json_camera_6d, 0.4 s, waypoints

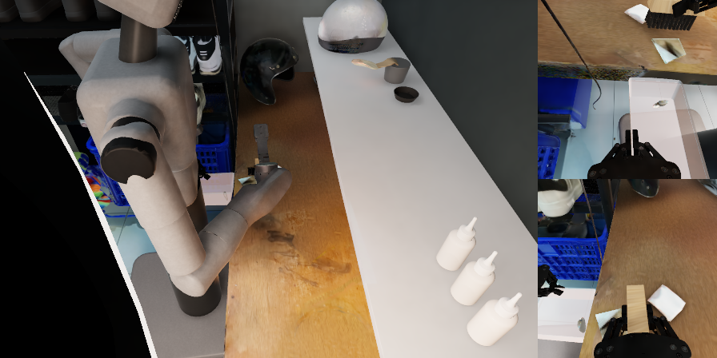R -29 -37 1202, -10 -15 98, 99 -8 9, 28. L -228 -11 1315, 75 53 40, 3 57 -82, 3. Camera 873, 0 -72 -69
{"right": {"position": [-0.029, -0.037, 1.202], "rotation": [-0.062, -0.986, -0.155, 0.993, -0.077, 0.090], "gripper": 0.028}, "left": {"position": [-0.228, -0.011, 1.315], "rotation": [0.664, -0.624, -0.412, 0.030, 0.573, -0.819], "gripper": 0.003}}

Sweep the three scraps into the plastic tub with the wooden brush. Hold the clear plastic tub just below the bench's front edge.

{"right": {"position": [0.031, -0.057, 1.224], "rotation": [-0.029, -0.987, -0.159, 0.998, -0.036, 0.043], "gripper": 0.000}, "left": {"position": [-0.230, -0.010, 1.317], "rotation": [0.668, -0.620, -0.411, 0.027, 0.573, -0.819], "gripper": 0.000}}
